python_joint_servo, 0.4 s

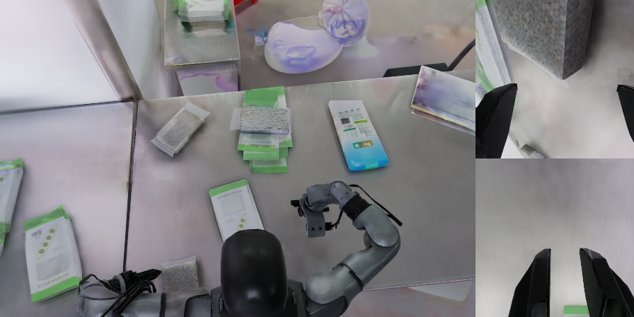R joints -82 -73 67 2 -21 -58 66, 255 -170 85, 5 3 -100, -1 100 3, 19. L joints -32 113 -91 11 72 -17 71, 103 299 50, 31 -67 -67, -9 68 -72, 69. Camera -17 29 1001, 46 0 -89, -5 -100 -2
right.servo_j([-1.428, -1.273, 1.178, 0.035, -0.363, -1.012, 1.145])
right.gripper.move(0.019)
left.servo_j([-0.552, 1.967, -1.596, 0.199, 1.248, -0.292, 1.240])
left.gripper.move(0.069)

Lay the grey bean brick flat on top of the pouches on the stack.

right.gripper.move(0.020)
left.servo_j([-0.423, 1.914, -1.789, 0.244, 1.031, -0.017, 1.417])
left.gripper.move(0.071)
